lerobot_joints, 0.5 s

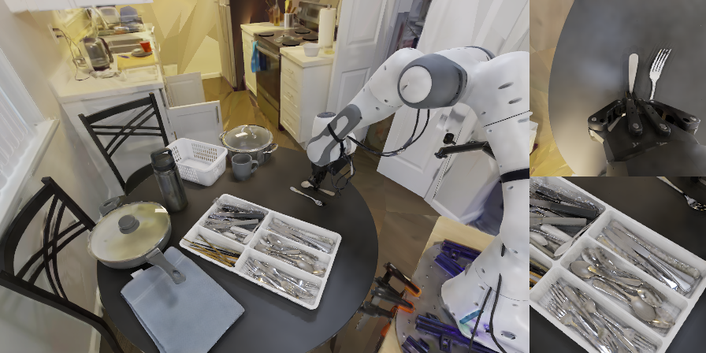R joints -23 48 2 -104 -2 151 -18, 586 -219 24, -2 1 -100, 0 100 1, 6. Camera 194 559 793, 51 -57 -64, -76 -65 -2
{"j1.pos": -22.6, "j2.pos": 47.7, "j3.pos": 1.9, "j4.pos": -104.4, "j5.pos": -2.2, "j6.pos": 150.9, "j7.pos": -18.3, "grip.pos": 7}

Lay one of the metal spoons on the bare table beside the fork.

{"j1.pos": -22.6, "j2.pos": 48.6, "j3.pos": 1.7, "j4.pos": -103.6, "j5.pos": -1.9, "j6.pos": 151.9, "j7.pos": -18.9, "grip.pos": 0}
